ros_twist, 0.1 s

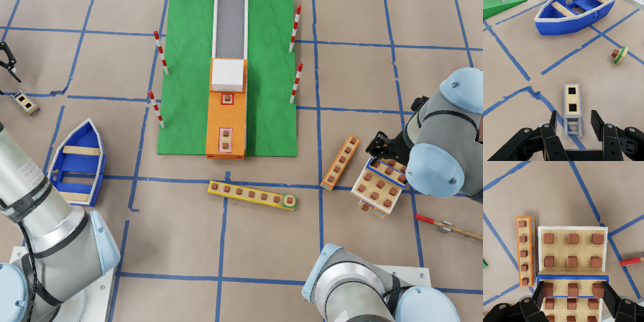R 314 -373 136, -2 1 -100, -50 -86 0, 77. L 539 605 63, -38 -46 -80, -77 64 0, 51. Camera -4 -44 900, 39 1 -92, 5 -100 1

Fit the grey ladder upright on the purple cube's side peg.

right_twist: {linear: {x: 0.040, y: 0.040, z: -0.009}, angular: {x: 0.00, y: 0.00, z: 0.00}}
right_gripper: {position: 0.038}
left_twist: {linear: {x: 0.000, y: 0.000, z: 0.000}, angular: {x: 0.00, y: 0.00, z: 0.00}}
left_gripper: {position: 0.052}
